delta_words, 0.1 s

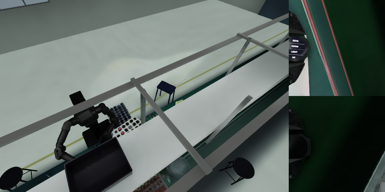R -668 2050 345, 31 94 -15, -44 -1 -90, 54. L -549 2037 607, 12 87 -48, -97 1 -23, 56. Camera 2054, 0 78 63, 100 0 0

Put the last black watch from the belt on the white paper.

R up 17 away 4 ccw 1 close 7 L open 11
